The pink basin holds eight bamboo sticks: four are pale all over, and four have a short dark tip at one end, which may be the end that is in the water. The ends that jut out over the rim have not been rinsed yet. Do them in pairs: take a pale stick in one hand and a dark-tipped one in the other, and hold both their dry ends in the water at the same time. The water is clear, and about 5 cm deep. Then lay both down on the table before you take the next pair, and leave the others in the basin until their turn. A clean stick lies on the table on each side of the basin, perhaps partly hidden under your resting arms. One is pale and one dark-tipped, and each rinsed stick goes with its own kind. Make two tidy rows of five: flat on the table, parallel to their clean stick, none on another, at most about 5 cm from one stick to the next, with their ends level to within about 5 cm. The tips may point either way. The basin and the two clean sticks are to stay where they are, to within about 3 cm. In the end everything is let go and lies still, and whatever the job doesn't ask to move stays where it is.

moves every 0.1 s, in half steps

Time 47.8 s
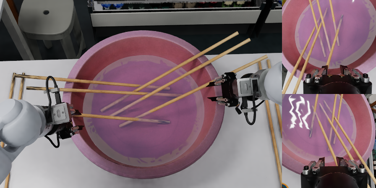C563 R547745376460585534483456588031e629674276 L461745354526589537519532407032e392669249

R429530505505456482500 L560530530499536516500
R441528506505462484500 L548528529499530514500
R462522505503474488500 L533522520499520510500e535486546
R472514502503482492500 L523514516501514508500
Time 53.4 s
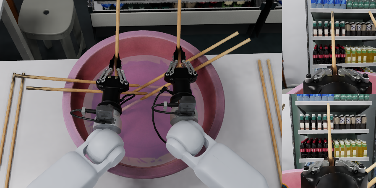C563 R528730409498507600600500502009e596728273 L483731402507508599600500493009e418713262

L500494502
L498496502
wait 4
R512490499492504503491 L484486499494496498493
R524482498486506505491 L468472498486492495493
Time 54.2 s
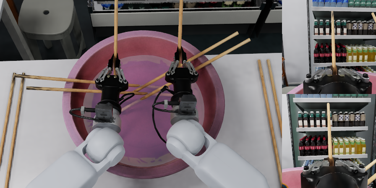C563 R529731408500512599600501500009e596727273 L480730402505511599600498495009e417712262

R542460497477510508491 L442446496477484488493
R557454494469514512491 L424434495471480486493
R569440489467516516491 L407422486469480484493
R577444485465518516491 L391426479467480484493
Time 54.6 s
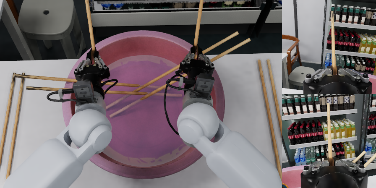C563 R542724406509537593599508488009e599724275 L463720400493535593599489511009e411704261

R584456480469514512491 L382448466473486490493e456472469
R584472476473510508491 L381468456478490495493e449478454
R590500468478506504491e561472490 L378504443478494496493
R587512464484502503491e582468478 L382512442482498499493
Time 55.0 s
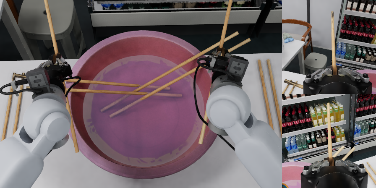C563 R560722400511555583597510480009e606720274 L439716391490551586597487519009e400698251

R591526458486500499491 L382526438484498501493
R583540456488498499491 L386534436486500501493
R585554454488496499491e590472442 L392546434486502501493
R584562452486494499491e596456438 L392552432486502503493
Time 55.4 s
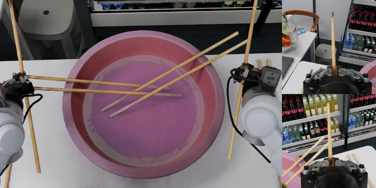C563 R578730391510562578598509481009e623715264 L416723378490559580597490520009e389692235

R582574451486492495491 L402570433484506503493e463456423
R574588449486490495491 L410582434482506505493e471456432
R562608450482488495491 L436608439479508507493
R555614454480486495491e553452454 L464622447480512505493
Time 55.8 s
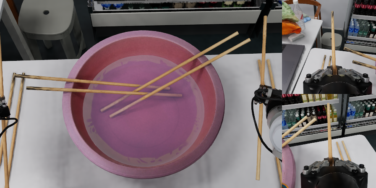C563 R591748382505569572599505489009e636709251 L402739367493567574599495514009e384686224

R545618459482486495491e542452467 L491640453478514502493
R545614465484486495491 L501640462480512505493
R528608472486488497491 L514632471484512503493
R528604476486492495491 L518624477486512503493
